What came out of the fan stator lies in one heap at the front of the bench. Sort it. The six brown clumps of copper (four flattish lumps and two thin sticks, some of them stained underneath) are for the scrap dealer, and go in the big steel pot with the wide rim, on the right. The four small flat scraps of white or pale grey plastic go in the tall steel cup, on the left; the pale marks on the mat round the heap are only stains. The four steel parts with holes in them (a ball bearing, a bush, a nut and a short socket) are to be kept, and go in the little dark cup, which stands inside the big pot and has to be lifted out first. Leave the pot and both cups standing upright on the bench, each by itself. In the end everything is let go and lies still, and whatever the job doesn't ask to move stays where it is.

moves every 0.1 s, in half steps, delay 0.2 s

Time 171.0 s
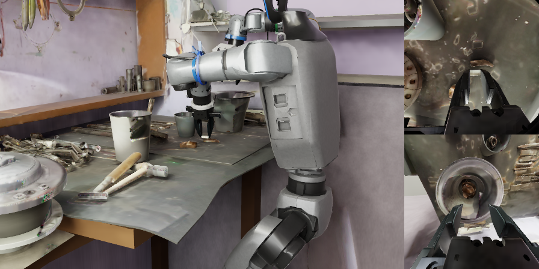C512 R519529586484599500418487556050e570482570 L501559542508594532596500474019e488508490

L445418431467542519500
L448438439471538518500
L459458448476532514500
L477482470486518508500
L485494486493508505500
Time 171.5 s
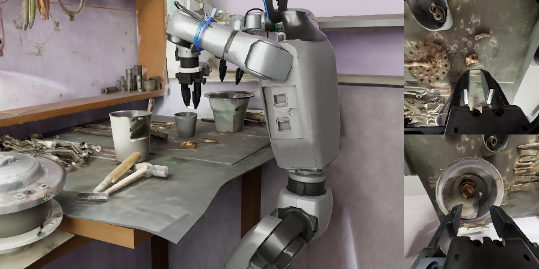C512 R519529586484599500418487556050e570482570 L490540530502599512586504448019e490488486

L493500497
L494496499
L496496501
L496496501
L496496501
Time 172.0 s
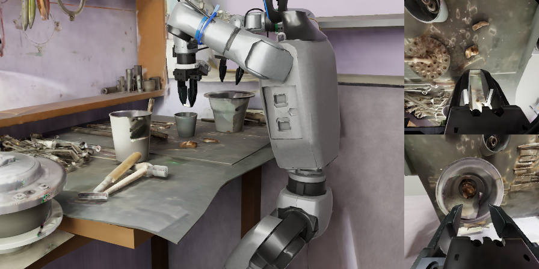C512 R519529586484599500418487556050e570482570 L489539528502600509583503445019e491485485

L496498501
hold
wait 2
L477492482
L454486462502498503500
L423480439503500505500
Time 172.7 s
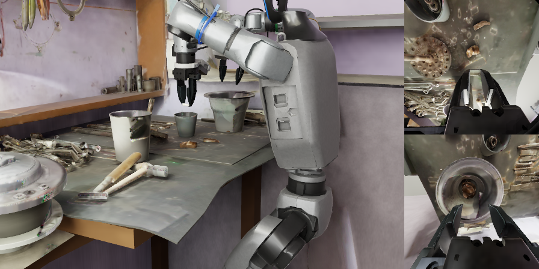C512 R519529586484599500418487556050e570482570 L488539528501600509584504445019e491485483

L414478426502504506500
L403480417499506506500
L399482415495506506500
L407494423491506504500
L416500432488504504500
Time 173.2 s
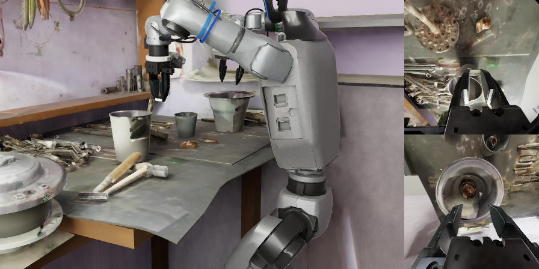C512 R519529586484599500418487556050e570482570 L468533511498599512585508447019e489485469

L446534455488502501500
L469560473489502498500
L490588490489502495500
L496598501489502495500
L501588504492502496500
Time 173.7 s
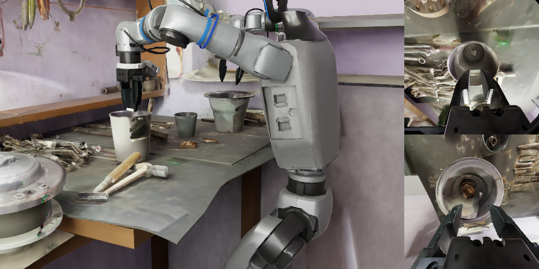C512 R519529586484599500418487556050e570482570 L456542501499600503584503446019e487490466

L501572504495500496500
L500540503
L501516504
L501502504502500499514
L503502505502502499509
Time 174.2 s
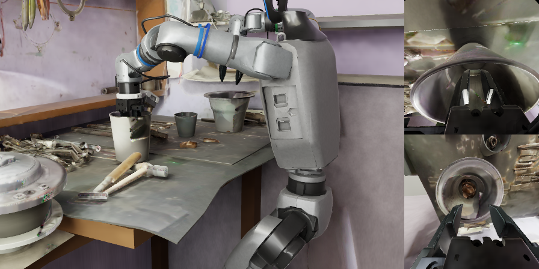C512 R519529586484599500418487556050e570482570 L456556501500600498584499445019e485496470

L505502504
L505502504
L504502502
hold
hold
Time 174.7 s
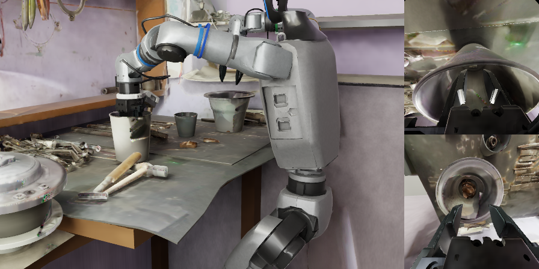C512 R519529586484599500418487556050e570482570 L456556501500600499583499445028e485496470

hold
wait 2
R485500472500498500500 L500476500504500502500
R471502445499494498500 L500450500508500504500
R453502408498488497500 L501418502512500506500
R443502391498486497500 L504400502515500507500
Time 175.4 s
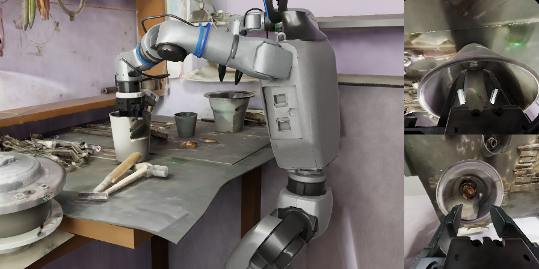C512 R517529582484599500417487555050e566481569 L455552501499600501583502445028e486494468

R438512384499488496500 L502406496513494505500
R438524384498490494500 L501422487512488504500
R443546391500492493500 L496452463510470503514
R444560400500494493500e399538468 L491470442508456501514
R445570407501496492505e399554461 L491486438506454498515
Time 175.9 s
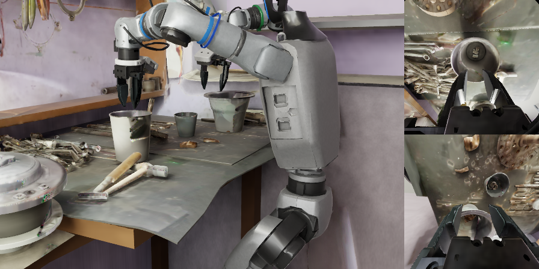C512 R503534556490600498410492542050e549481564 L455533499494599512588511453034e489487461

R438568412504494495505 L490494444504458499509
R438562422505496497505 L494498467502474499500
R445564431505498497500 L498500487498488501500
R461560462503500498500
R472558488504500499500
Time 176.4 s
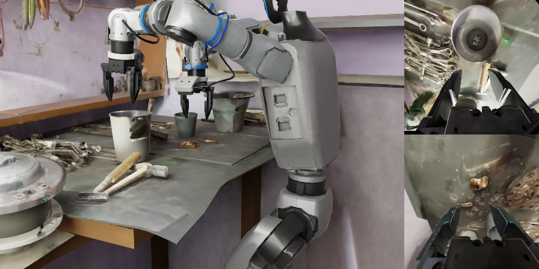C512 R492552533500600498406501535056e529491553 L453531488491599513597511479049e492487454

R484534509
R490514510
R495500511
R497500510
R499500508
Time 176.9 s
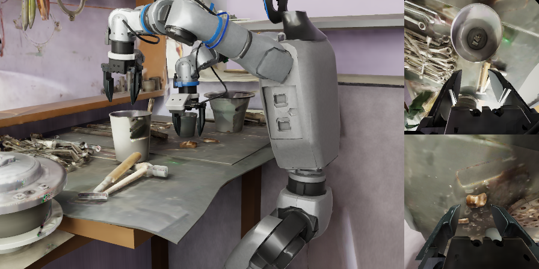C512 R489559530501600499406502535056e524497547 L453531488491599512597512479049e492487455

R499500508
R499500508
R499500506
hold
hold
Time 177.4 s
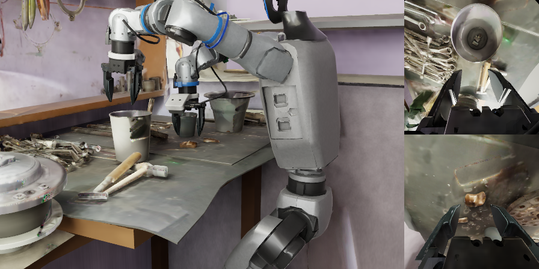C512 R489559531501600500406501535056e524497547 L453531488490599512597512479049e492487455

hold
R500508500
R500516500
R498522501
R496514498
R498514497
R498518497
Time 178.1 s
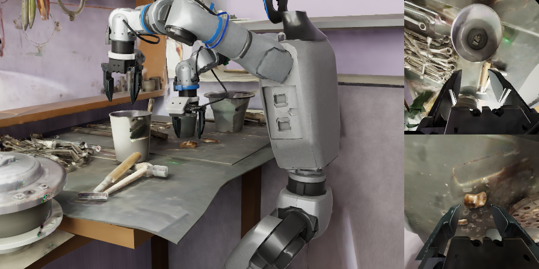C512 R489562532501600500406501535056e524499547 L453531489490599512597512479049e492487455

R500522497
R499522498
R499520498
R498514497
R498506497
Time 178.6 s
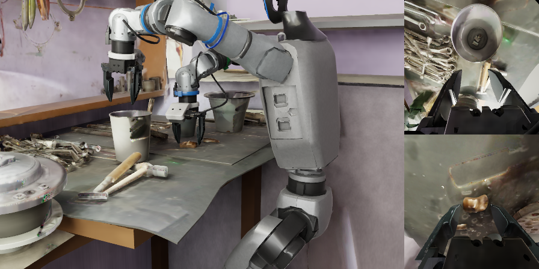C512 R489566532501600500406501535056e524501547 L453531489490599512597512479049e492487455

hold
hold
hold
hold
R500502497500500500460
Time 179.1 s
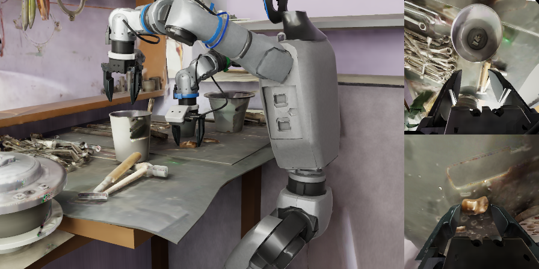C512 R489567532501600500406500535056e524502546 L453531489490599512597512479049e492487455

R502502499500500500460
R503500498499500498460
R503500498499500498467
R504500499499500498467
R503500500499500498467
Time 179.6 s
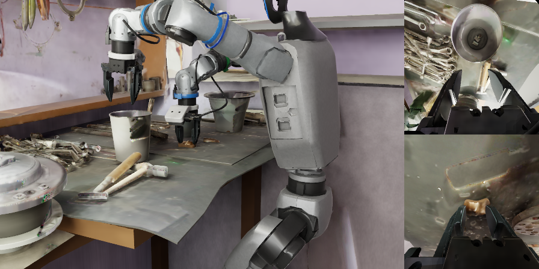C512 R488567532500600501406499535034e524502547 L453531489490599512597512479049e492487455

R503476500
R501452502
R506424508500500503490
R511410516497502507490
R526406530496500508490
R538406537494498509490
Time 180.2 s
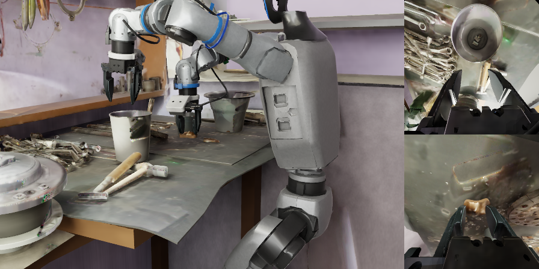C512 R490556534500600500406499535034e527495550 L453531489490599512597512479049e492487455

R540412536494498512490
R536418531494496512490
R528434522496496508490
R520446518497496507490
R509470506499496506490e521494512
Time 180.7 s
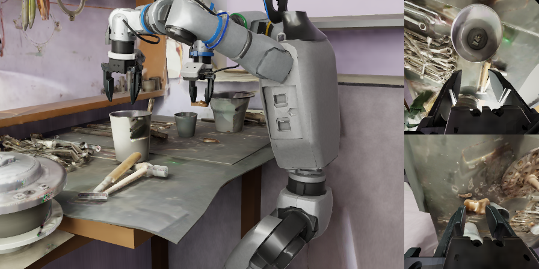C512 R498538544493600496407495537034e538484560 L453531489490599512597512479049e492487455

R500484503e509502509
R493492500
R492490503
R494492502
R494494502
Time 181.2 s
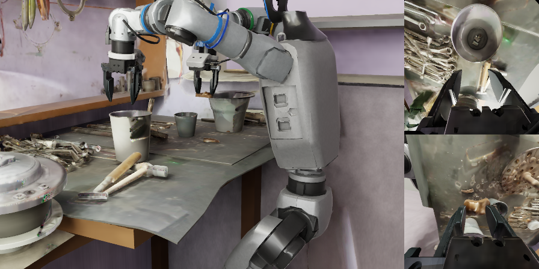C512 R500535544493600496407495536034e542482562 L453531489490599512597512479049e492487455

R494494502
R496496501
hold
hold
hold
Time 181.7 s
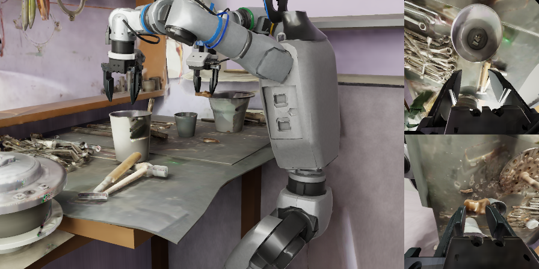C512 R500534544492600496407494536034e543481562 L453531489490599512597512479049e492487455

R511492526
R523484554501500504490
R544482587501498504490
R555484599502494503490
R561492611502494499490
R562498613499492496490
R559502612498494494490
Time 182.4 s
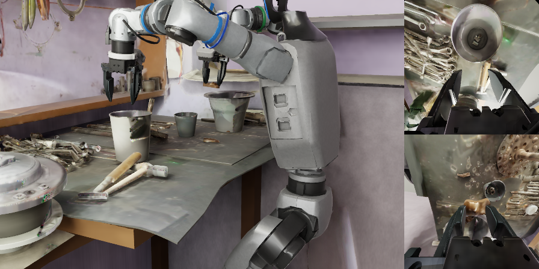C512 R508529563486599496408488538034e557482568 L453531489490599512597512479049e492487455

R557500609498494494490
R541522579497494492490
R527542549494494492490
R513574515490496490490
R503592498490496490490
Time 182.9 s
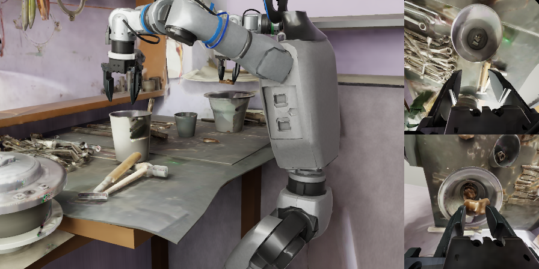C512 R519531585489599494407492537034e567486572 L453531489490599512597512479049e492487455

R500590490490496490490
R500576490491498491490
R500544493495500496490
R501520494
R501508494497500500514
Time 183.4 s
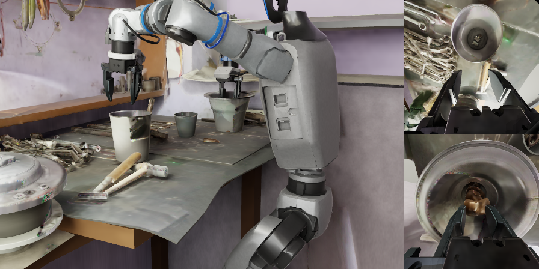C512 R519548585496599489406500535034e564491573 L453531489490599512597512479049e492487455

R503506493496498498512
R503506493496498498510
R503506493
R503506493
R502504496
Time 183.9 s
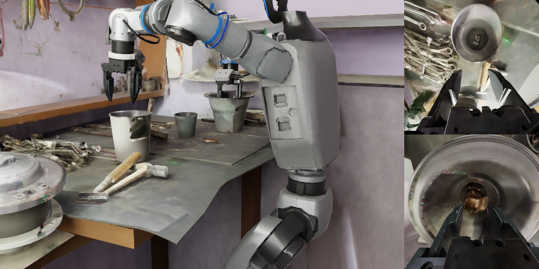C512 R519548585496599489406500535044e563491573 L453531489490599512597512479049e492487455

hold
hold
hold
hold
R498468501503502505500
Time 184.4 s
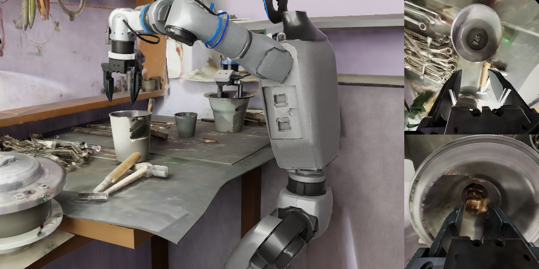C512 R519549584496599488406501535044e564491573 L453531489490599512597512479049e492487455

R498436504507502510500
R495406503511500516500
R493396500513496518500
R486422473514476512500
R479454449512456506500
R470480423514436502500
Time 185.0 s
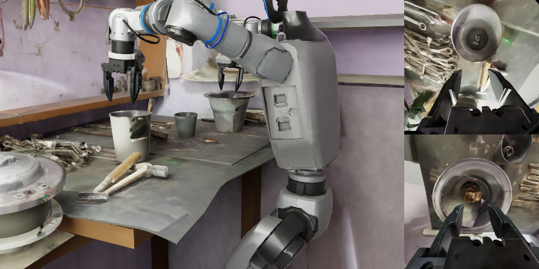C512 R518533584487599493406490533044e567486572 L453531489490599512597512479049e492487455

R463490409514422502500
R461504403514416502500
R461512406511414502500
R466532416510416500494
R469546424509416499494
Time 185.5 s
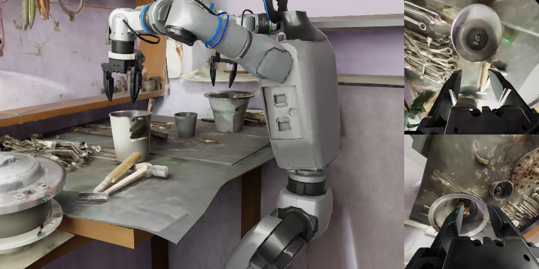C512 R511531564490599494404489476044e561485571 L453531489490599512597512479049e492487455

R475566437508418494490
R475576444507418493493
R475584454510420493491
R478588459511420495494
R484578477510432500495
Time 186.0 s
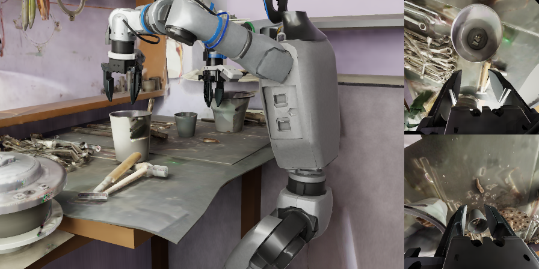C512 R505547547499600494438495422030e547491568 L453531489490599512597512479049e492487455

R490568492508446501500
R493538505507470503500
R496514505504488502500
R497500507
hold
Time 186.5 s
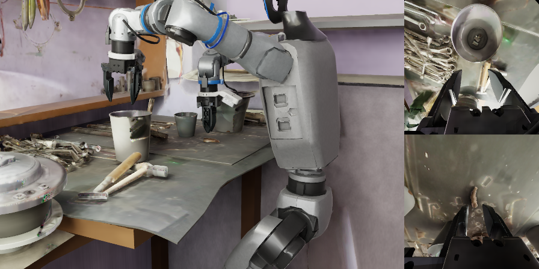C512 R503560543501600499469500405026e538498565 L453531489490599512597512479049e492487455

hold
hold
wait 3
R500508500500494500500
R500516500500490500500
R502522499500488500500
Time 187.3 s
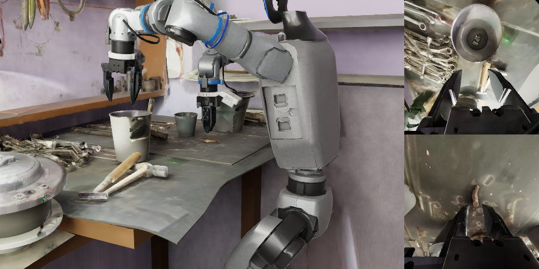C512 R503560544500600499470500405026e538499565 L453531489490599512597512479049e492487455

R499514498500492500500
R499514498
R498516497
R500522497
R499524498
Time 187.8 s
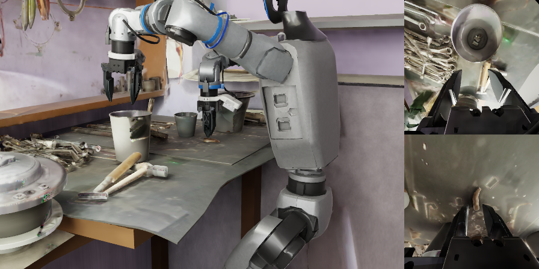C512 R503563544501600499475500403026e537500564 L453531489490599512597512479049e492487455

R497516500
R497508500
hold
hold
hold
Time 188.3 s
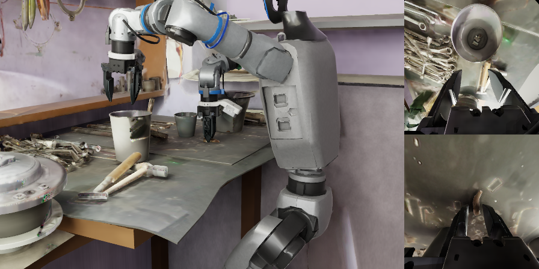C512 R503566544501600499475500403026e537502564 L453531489490599512597512479049e492487455

hold
R500502497500500500474
R499500498500500500474
R500500500500500500488
R502500499500500500488
R500500500500500500488
